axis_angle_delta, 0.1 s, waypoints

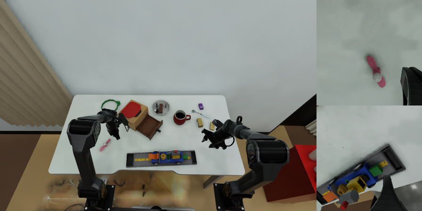R 253 -243 170, 9 28 -96, -56 -78 -28, 42. L 330 292 119, -3 7 -100, -82 -57 -2, 0. Camera -110 18 1065, 57 1 -82, 0 -100 -1

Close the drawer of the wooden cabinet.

right position: 0.3 0.0 0.3; rotation: -0.33 -0.78 0.54 0.9; gripper: 4.3
left position: 0.6 -6.7 -0.2; rotation: 0.11 0.03 -0.99 13.1
